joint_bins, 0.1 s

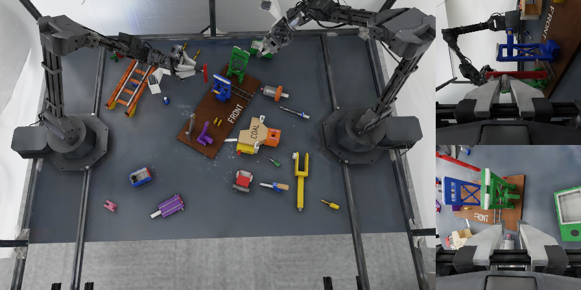R joints -62 13 23 50 56 -55, 273 -162 109, -21 64 -74, 75 -38 -54, 20. L joints 51 32 28 74 -77 63, 220 46 120, -29 -96 -2, 1 1 -100, 10. Camera -319 -13 968, 30 1 -95, -2 -100 -1

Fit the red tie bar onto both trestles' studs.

128 128 128 128 128 128 78 126 128 129 125 129 129 0
